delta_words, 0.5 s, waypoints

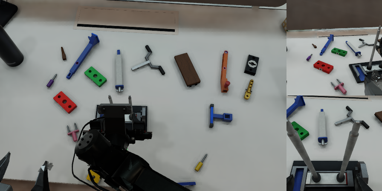R -61 644 240, 3 50 87, 100 -1 -3, 70. L -270 596 108, 21 6 98, 98 -2 -21, 89. Camera 765, 0 91 42, 100 0 0

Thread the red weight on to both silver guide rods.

R right 57 up 46 near 3 tipnear 3 open 1 L right 12 up 2 away 70 tipnear 11 cw 13 tipleft 11
